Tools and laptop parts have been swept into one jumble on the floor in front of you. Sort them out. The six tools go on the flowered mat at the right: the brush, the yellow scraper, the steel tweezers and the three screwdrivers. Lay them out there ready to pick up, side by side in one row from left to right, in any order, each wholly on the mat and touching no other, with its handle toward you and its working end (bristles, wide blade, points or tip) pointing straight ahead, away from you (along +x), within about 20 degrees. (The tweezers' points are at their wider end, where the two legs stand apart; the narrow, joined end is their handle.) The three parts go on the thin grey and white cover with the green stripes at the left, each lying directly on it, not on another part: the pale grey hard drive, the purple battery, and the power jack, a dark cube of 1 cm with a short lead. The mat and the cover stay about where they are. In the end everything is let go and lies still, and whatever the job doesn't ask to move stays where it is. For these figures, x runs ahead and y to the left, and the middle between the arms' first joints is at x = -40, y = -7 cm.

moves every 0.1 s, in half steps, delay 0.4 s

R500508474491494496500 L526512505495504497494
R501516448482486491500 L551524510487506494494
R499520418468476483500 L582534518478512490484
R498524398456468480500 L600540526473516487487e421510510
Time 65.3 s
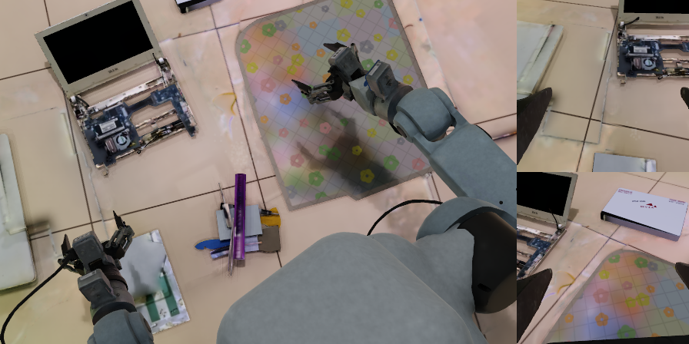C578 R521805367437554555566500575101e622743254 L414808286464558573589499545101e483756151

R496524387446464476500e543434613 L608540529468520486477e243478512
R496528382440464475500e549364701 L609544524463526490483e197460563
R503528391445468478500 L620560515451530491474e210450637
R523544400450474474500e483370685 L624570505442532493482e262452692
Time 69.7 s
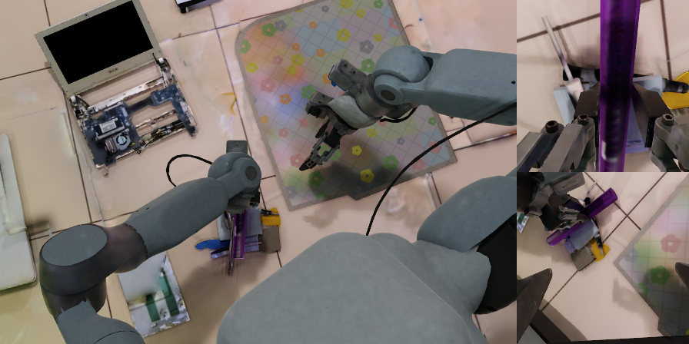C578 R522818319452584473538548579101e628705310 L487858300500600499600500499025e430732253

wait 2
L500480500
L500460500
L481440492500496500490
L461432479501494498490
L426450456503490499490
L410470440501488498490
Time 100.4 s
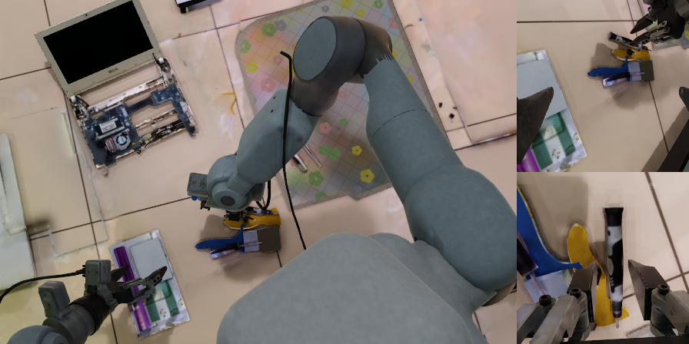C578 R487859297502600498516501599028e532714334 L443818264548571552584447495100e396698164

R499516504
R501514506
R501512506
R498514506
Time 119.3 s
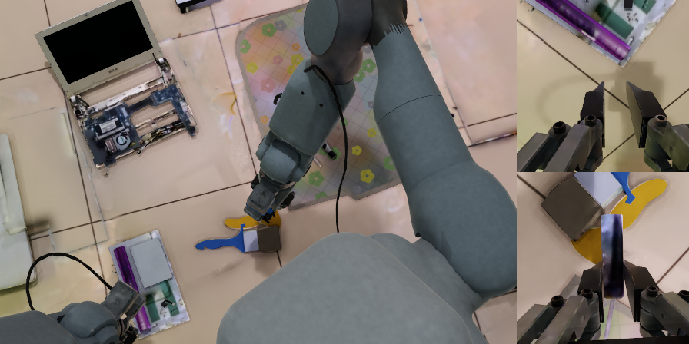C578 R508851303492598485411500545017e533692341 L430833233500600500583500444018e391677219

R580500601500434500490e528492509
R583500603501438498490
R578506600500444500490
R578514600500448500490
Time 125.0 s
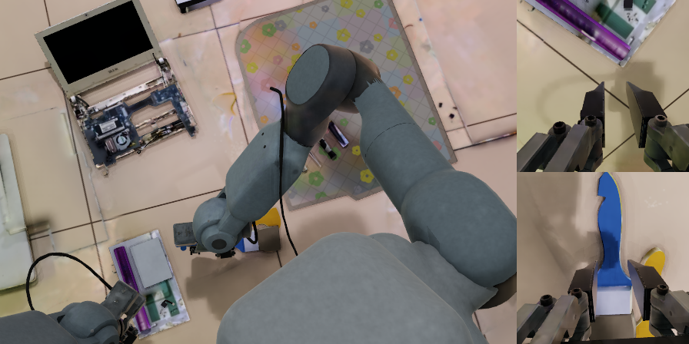C578 R480859279500600500491500600027e529725327 L430833233500600500583500444018e391677219

R502510504
R500510500
R501514496
R502512497e484498494
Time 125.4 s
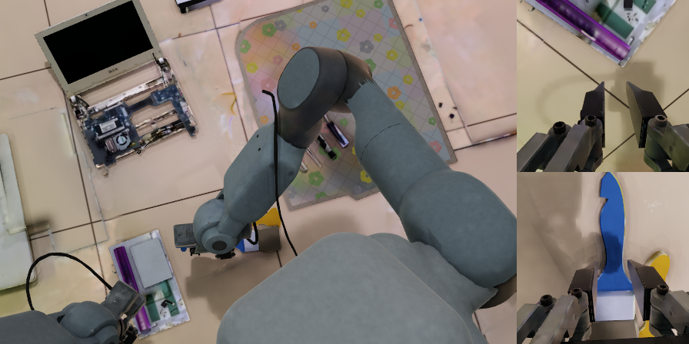C578 R480862278500600500491501600027e526724327 L430833233500600500583500444018e391677219

R501512498e483496493
R499512502
R501510503
R501510498
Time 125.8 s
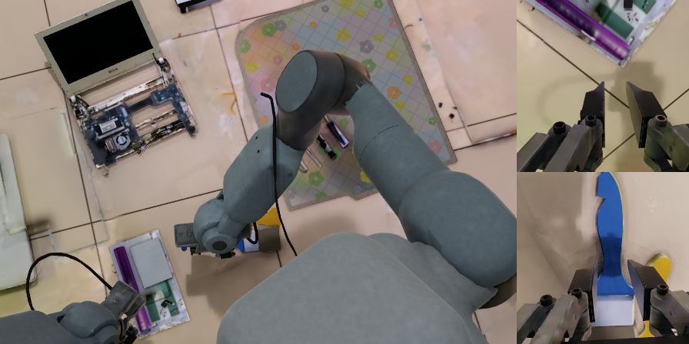C578 R480864278500600499491501600027e525725326 L430833233500600500583500444018e391677219

R499512497
R499508497500500500473
R501502498500500500473
R499500497500500500483
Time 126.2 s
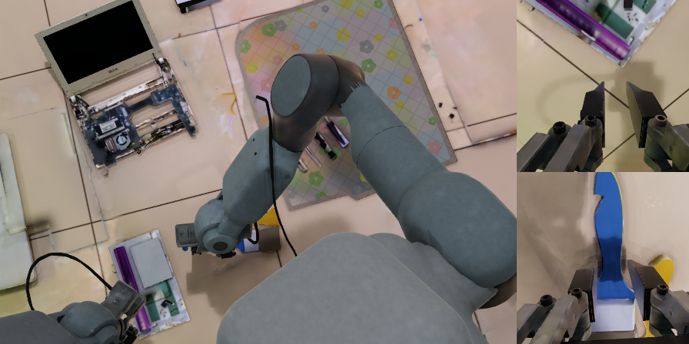C578 R480866279500600500491500600027e524725325 L430833233500600500583500444018e391677219

R499500497500500500483
R499500497500500500483
hold
hold
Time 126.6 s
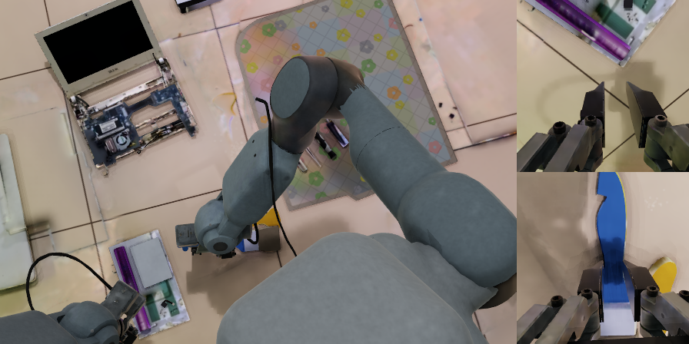C578 R480867279500600500491500600018e524724325 L430833233500600500583500444018e391677219

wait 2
R499482497
R501462498
R519442515500490500490
R537434532498482499490
R568450557498464499490
R586468574500450500490
R606482582499442497490
R602488582499438497490e504414527
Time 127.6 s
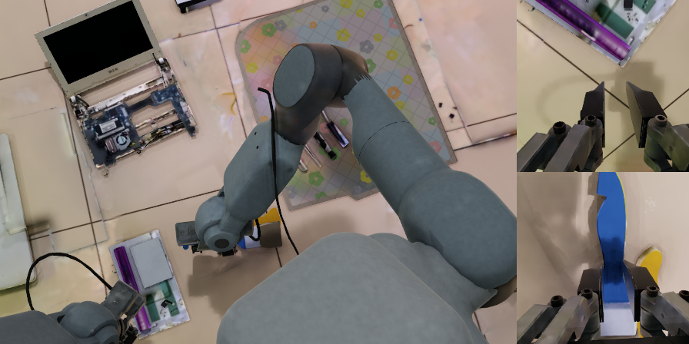C578 R483857282500600500485500599018e526717330 L430833233500600500583500444018e391677219

R602492585502436497490e498424518
R601494586502432497490
R602496582499432497490
R599496585499432497490e521460512
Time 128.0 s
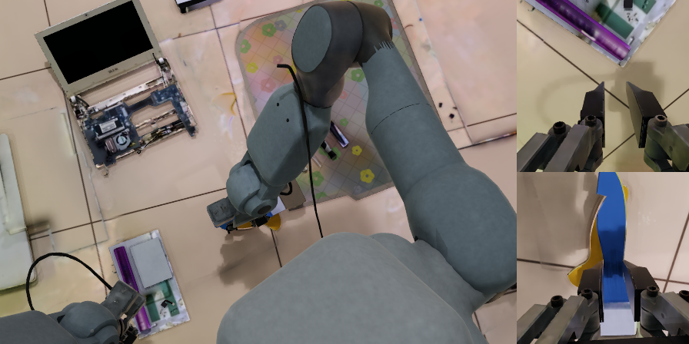C578 R500853298499600499446500584018e530702338 L430833233500600500583500444018e391677219

R598496584502432497490e529470514
R595496589504436498490
R593496591501436498490
R595496596501434498490e529484510
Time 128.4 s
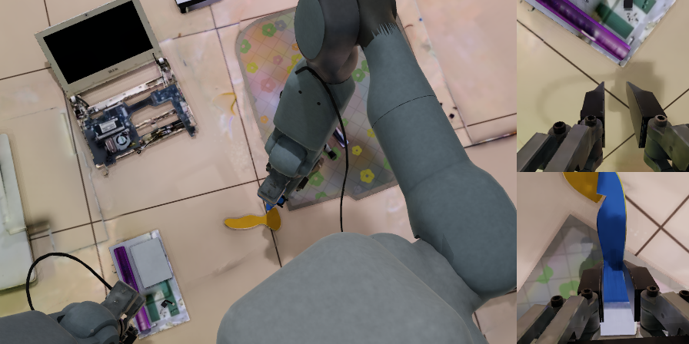C578 R518852315499600499410500544018e530690340 L430833233500600500583500444018e391677219

R596496602504434498490e548490515
R597496600503440499490
R593504595503444499490
R596512597504448498490e559518513
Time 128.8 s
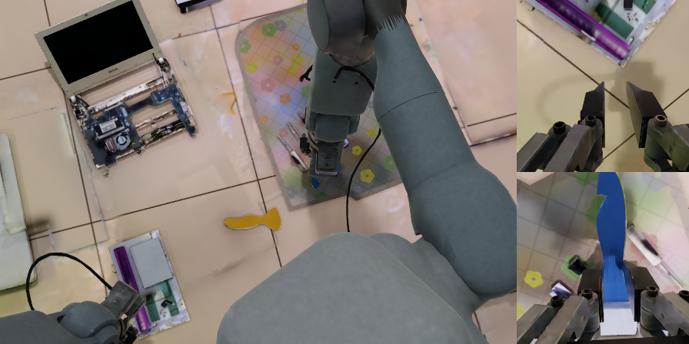C578 R539852334500600498401500488018e534686342 L430833233500600500583500444018e391677219

R572536569501462498490e569538512
R543552550504478501490
R507550522502486501490
R504540512e536538500
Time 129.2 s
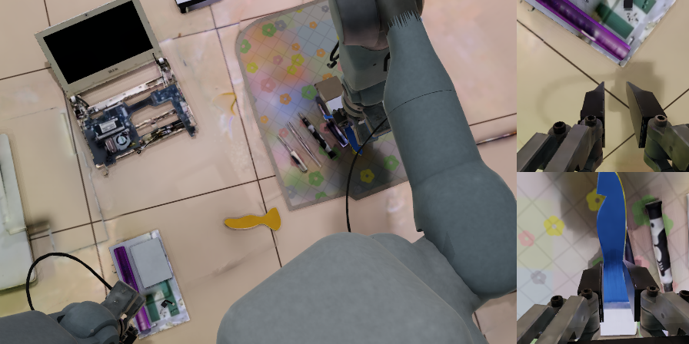C578 R555853349500600498413499451018e540689343 L430833233500600500583500444018e391677219

R494528508e544524503
R499520509
R498510506
R499502504
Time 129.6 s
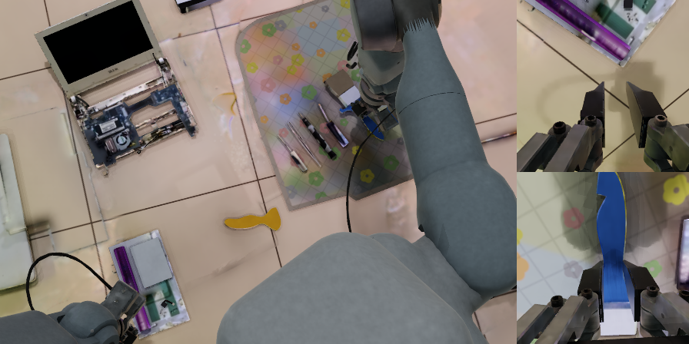C578 R560863355501600499419500441018e548697343 L430833233500600500583500444018e391677219

hold
hold
hold
hold
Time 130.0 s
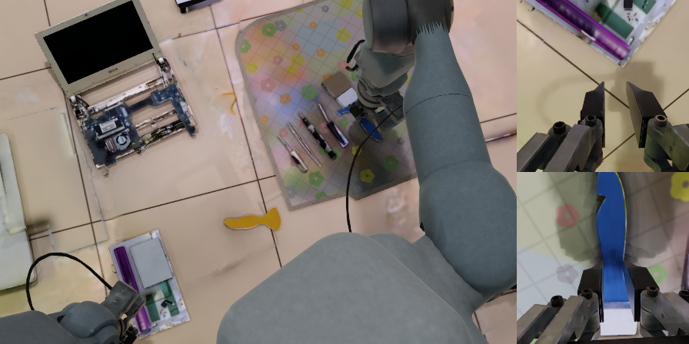C578 R560865355501600500418500442018e552700343 L430833233500600500583500444018e391677219

hold
R502500501502500501514
R502500501500500500511
R501500498500500500509
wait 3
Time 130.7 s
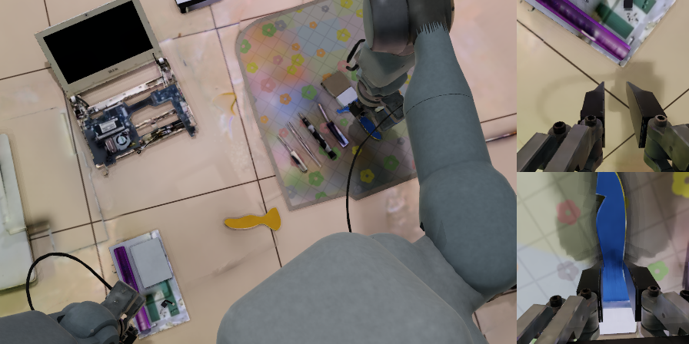C578 R560865356501600500418500442026e552700343 L430833233500600500583500444018e391677219

hold
R497472493
R494442491
R464440460497524501500e530434513
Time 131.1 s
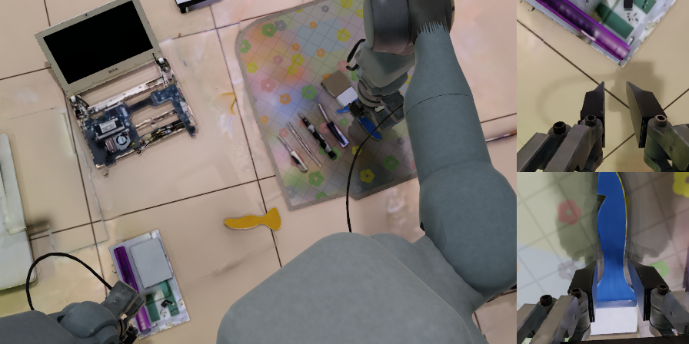C578 R560865356500600500418500442028e552697344 L430833233500600500583500444018e391677219

R434454425497548501500e535448509
R406474399495562504500
R404486403498566503500
R415494408497568501507
R418498410496568502507
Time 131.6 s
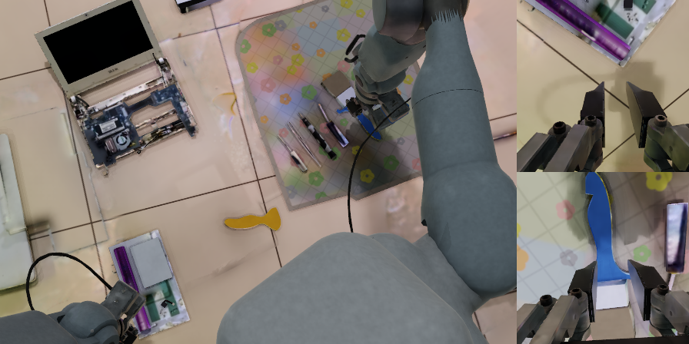C578 R554855351501600501409502458028e555690345 L430833233500600500583500444018e391677219

R424500416496570502507e534542496
R427500418496570502500e535550494
R424500419498570503500
R423500420498568503500
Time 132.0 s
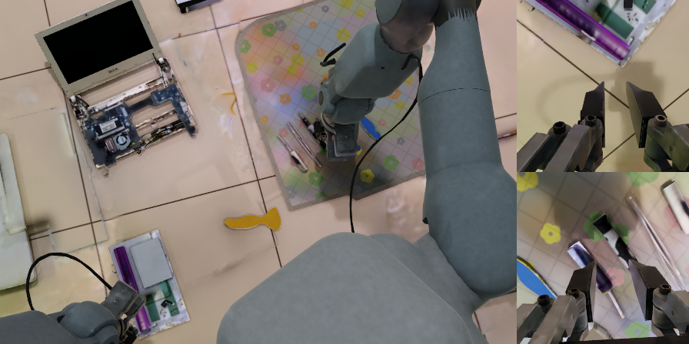C578 R536853334501600501400501508033e559691345 L430833233500600500583500444018e391677219

R424500419496568502505
R423500420497568501500
R418500417499568502500
R412500413498568503500
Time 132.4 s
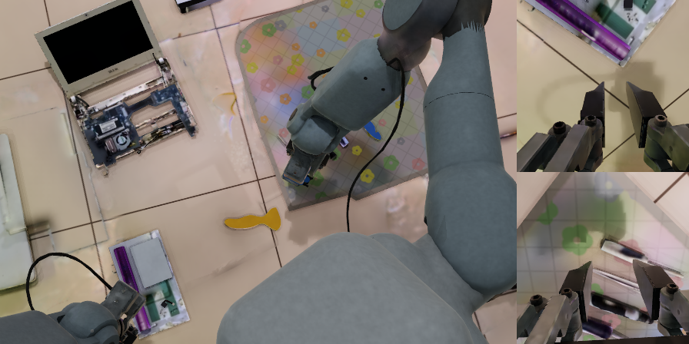C578 R521853320500600501419500558036e562701344 L430833233500600500583500444018e391677219

R414504416500566500500e411538479
R412512413501566498500e434566466
R435530442502544501500
R466546472499522502500
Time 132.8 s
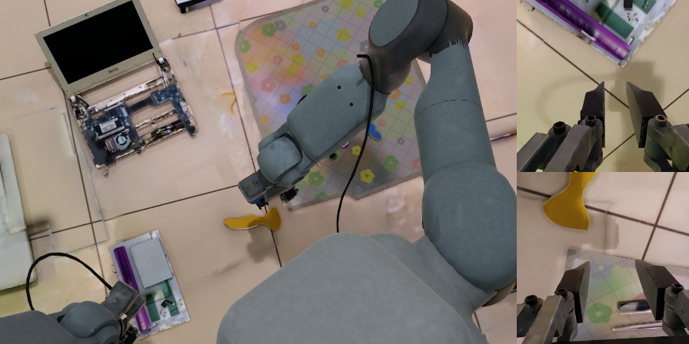C578 R506853304500600499457500590041e557712340 L430833233500600500583500444018e391677219

R493534500501510498500e474514488
R495512504e478496497
R499502509
R501504506
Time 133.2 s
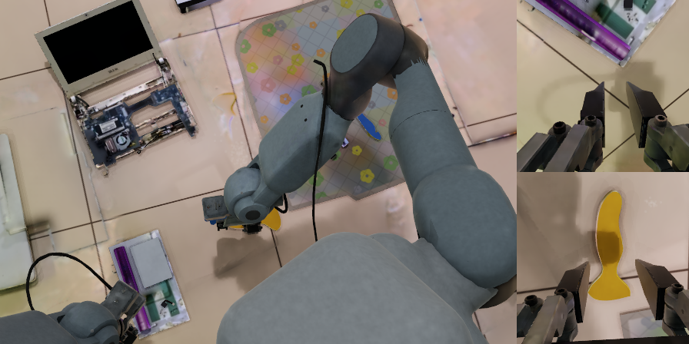C578 R493858291500600499489501599041e546720336 L430833233500600500583500444018e391677219

R502502504
R501502503
hold
hold
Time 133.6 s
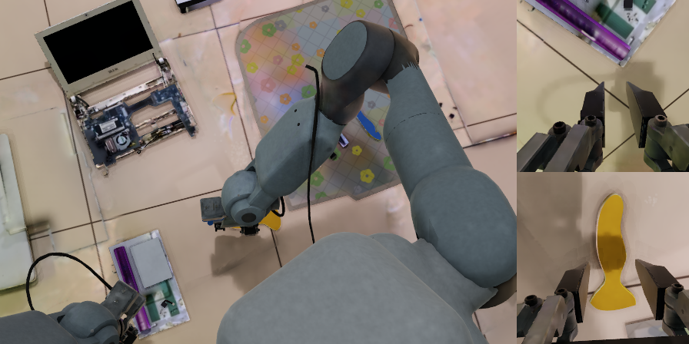C578 R492859291500600499490501599041e543721334 L430833233500600500583500444018e391677219

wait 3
R500506500
R500512500
R501512498e468484501
R501512498e460478500
R500510507
R503508507
R502510501e475490498
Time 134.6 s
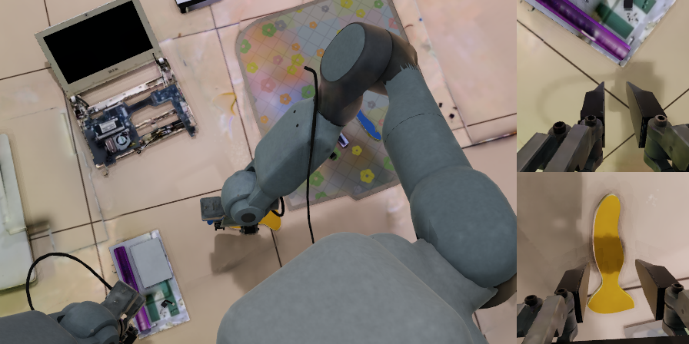C578 R493861290500600499491501600041e542721334 L430833233500600500583500444018e391677219

R499514497e470492495
R501510503
R501510506
R500512500
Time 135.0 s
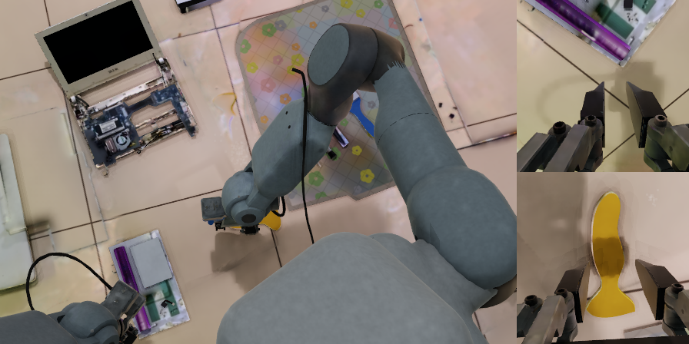C578 R493863290500600499491501600041e537719334 L430833233500600500583500444018e391677219

R501510498e484498494
R501510498e483496496
R499510502
R501506503500500500460
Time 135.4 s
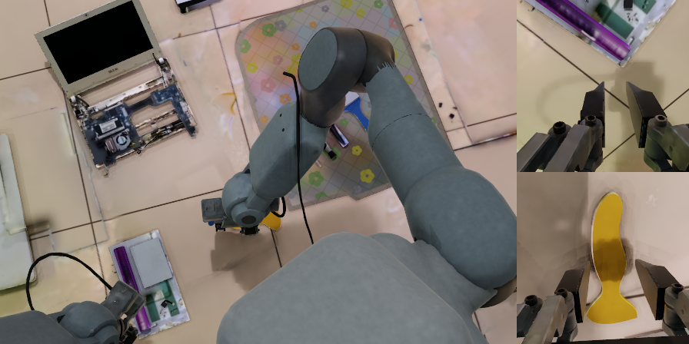C578 R492865291500600500490500600041e533719333 L430833233500600500583500444018e391677219

R501502498500500500460
R501500498500500500471
R501500498500500500471
R501500496500500500471
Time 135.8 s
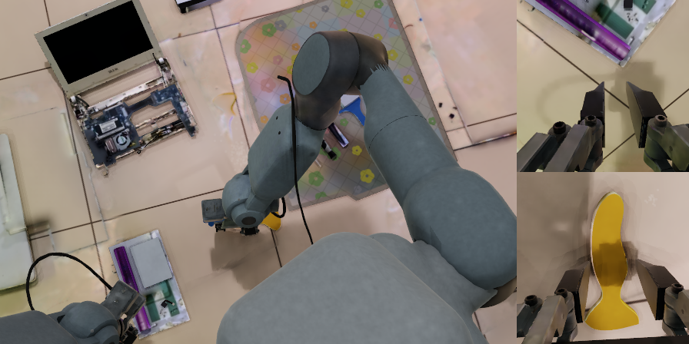C578 R493867291500600500490500600030e531719332 L430833233500600500583500444018e391677219

R501500496
R501500496
R500500500
hold
hold
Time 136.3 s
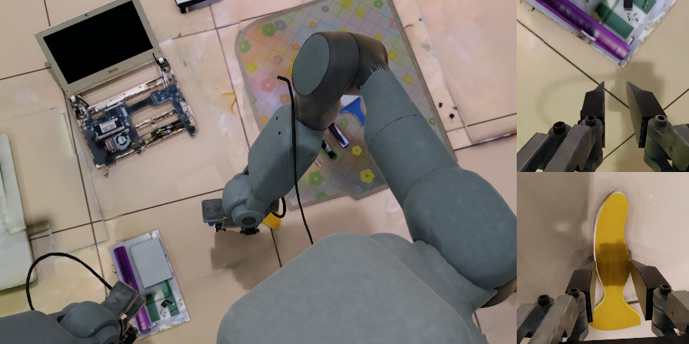C578 R492867291500600500490500600030e532719332 L430833233500600500583500444018e391677219

hold
R500480500
R500460500
R519442515500490500490
R539434528498482499490
R572450558498466499490
R588468573498450499490e519412532
R606482582499444497490e510418521
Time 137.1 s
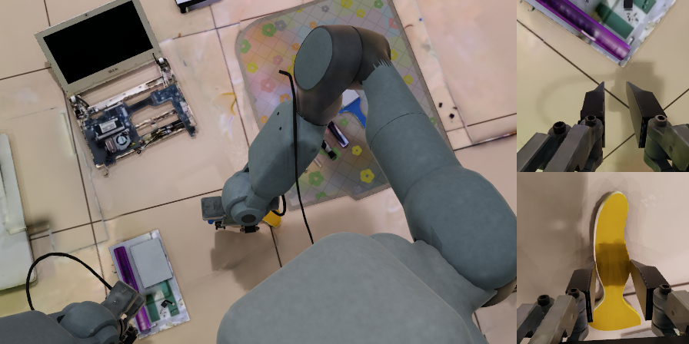C578 R493860293499600501488499599030e533713335 L430833233500600500583500444018e391677219

R601488584501440498490
R606494587501438496490
R602494585499436497490
R601496594501434498490e519464508
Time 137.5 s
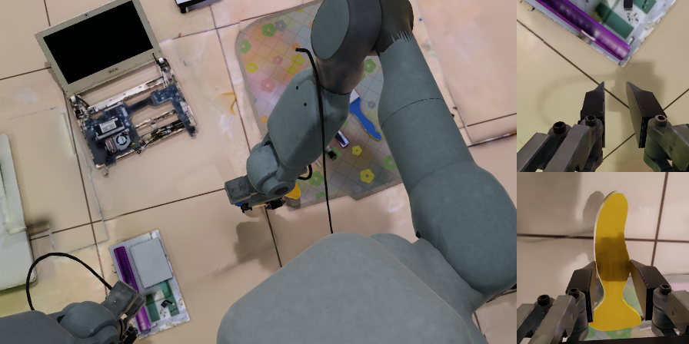C578 R508853308498600500455499589030e537699341 L430833233500600500583500444018e391677219

R601496598504432498490e522474507
R599498597504434498490
R596498597501434498490
R597496600504432498490
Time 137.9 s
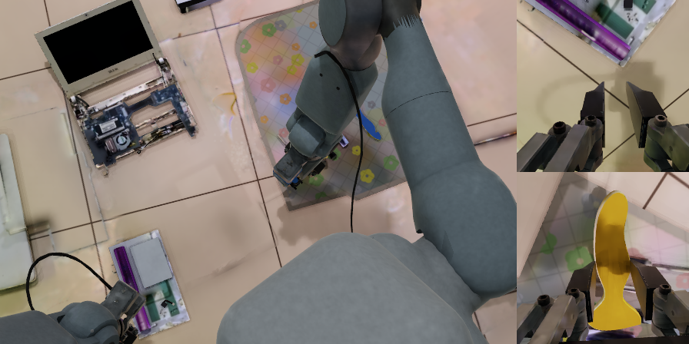C578 R530852327499600499414500551030e538688343 L430833233500600500583500444018e391677219

R596496602506432499490e553500511
R595498596503436499490e575504514
R597498600503444499490
R591504599503446499490
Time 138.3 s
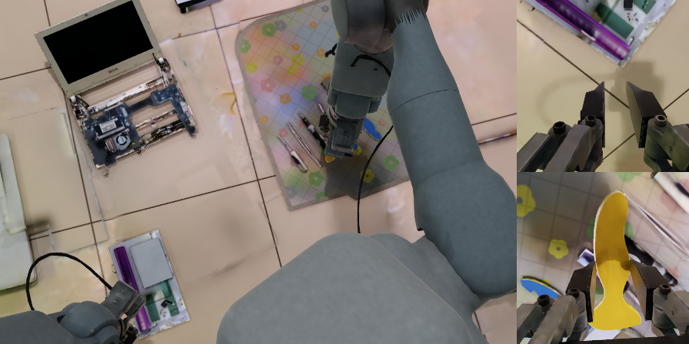C578 R547852343499600499400499508030e542686343 L430833233500600500583500444018e391677219

R596510597503448499490e565532503
R577534572504460498490e574550501
R543552555504476501490
R506552523501486503490
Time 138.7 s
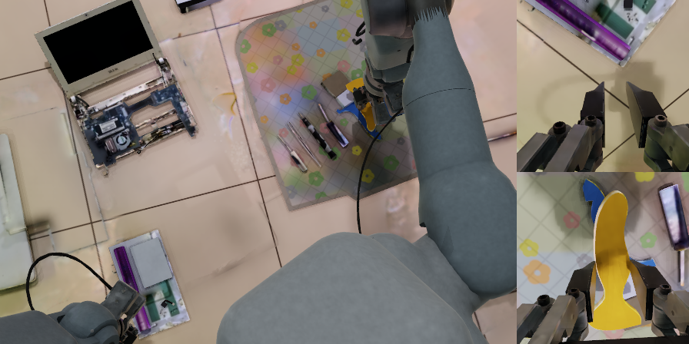C578 R565852361499600499408499462030e551690345 L430833233500600500583500444018e391677219

R504542515e532544492
R494530506e535526494
R496520507
R498510506
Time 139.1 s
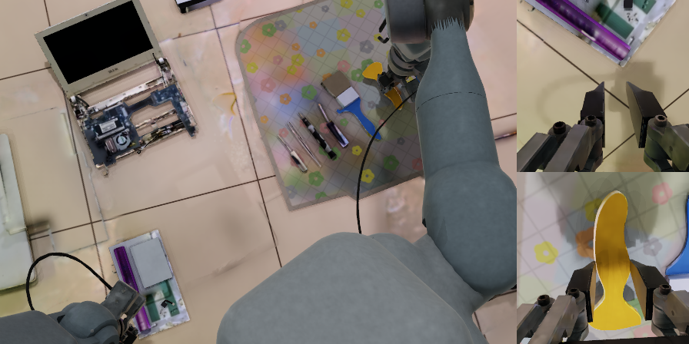C578 R577861371500600500418500442030e559699344 L430833233500600500583500444018e391677219

R499504504
R498500503
hold
hold
